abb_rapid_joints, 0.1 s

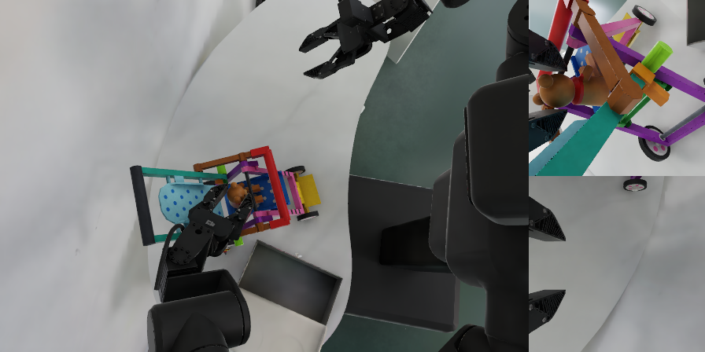R joints -63 -119 95 -150 -74 15 -17, 332 -327 210, 70 19 -69, 37 -92 12, 58. L joints 57 143 37 -102 -106 6 42, 417 40 242, -15 -69 -70, 98 -21 -1, 46. Camera 329 160 963, 5 -23 -97, -98 -21 0
T_ROB_R: MoveAbsJ [-62.8,-118.7,95.0,-150.0,-74.3,14.7,-17.2], vmax, fine, tool0;
T_ROB_R: g_MoveTo 57.7;
T_ROB_L: MoveAbsJ [57.1,142.6,36.9,-102.3,-106.3,6.4,41.9], vmax, fine, tool0;
T_ROB_L: g_MoveTo 46.2;

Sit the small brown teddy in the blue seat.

T_ROB_R: g_MoveTo 57.9;
T_ROB_L: MoveAbsJ [52.9,141.8,37.5,-104.0,-104.2,4.2,43.7], vmax, fine, tool0;
